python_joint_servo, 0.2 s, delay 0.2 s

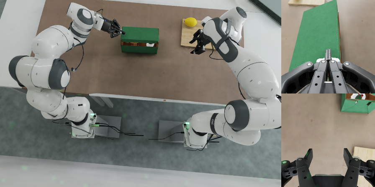R joints 13 -18 -9 -134 23 115 -100, 445 -287 209, -3 40 -92, 100 9 0, 68. L joints 9 -1 -21 -127 -64 119 115, 525 152 190, 5 -80 -60, -100 -5 -1, 0. Camera -141 -8 1182, 26 1 -97, 8 -100 1
right.servo_j([0.219, -0.322, -0.155, -2.331, 0.402, 2.004, -1.751])
right.gripper.move(0.068)
left.servo_j([0.149, -0.018, -0.371, -2.208, -1.123, 2.079, 2.014])
left.gripper.move(0.000)

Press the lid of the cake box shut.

left.servo_j([0.136, 0.011, -0.383, -2.179, -1.064, 2.124, 1.955])
left.gripper.move(0.001)
